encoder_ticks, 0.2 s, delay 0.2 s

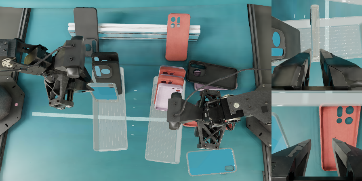R joints 11 -12 42 0 56 15, -45 -201 91, 1 7 -100, 100 -8 0, 28. L joints 9 -21 36 -13 40 13, 24 108 194, -6 -59 -81, -100 -2 8, 10. Camera -158 -31 790, 28 3 -96, 4 -100 -2
2173,1912,2526,2047,2687,2220,28,2148,1809,2463,1900,2501,2200,10

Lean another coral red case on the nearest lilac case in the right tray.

2183,1930,2546,2058,2677,2210,29,2168,1832,2492,1890,2462,2224,0
